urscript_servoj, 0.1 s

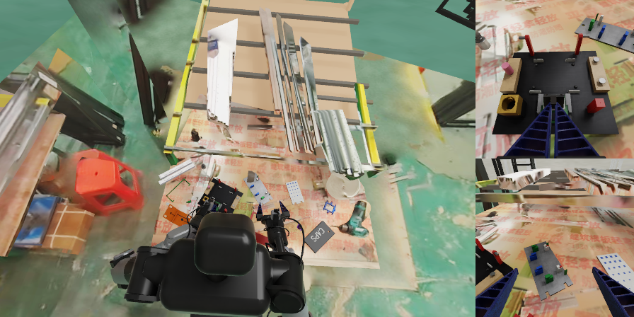R joints 32 -18 13 -119 -4 3 -83, 338 -221 138, 95 14 -26, 15 -99 -1, 103. L joints -4 39 -54 -115 -26 42 32, 329 75 59, 74 -34 -58, -43 -90 -1, 7. Camera 10 -49 1379, 42 1 -91, 5 -100 1
servoj([0.5532, -0.3163, 0.2306, -2.0748, -0.0681, 0.0485, -1.4519]) # right
rq_move(0) # right
servoj([-0.0755, 0.6789, -0.9371, -2.0053, -0.4604, 0.7290, 0.5611]) # left
rq_move(238) # left

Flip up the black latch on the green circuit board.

servoj([0.1778, 0.5216, -0.7423, -1.8548, -0.9501, 0.3433, 0.3536]) # left
rq_move(255) # left
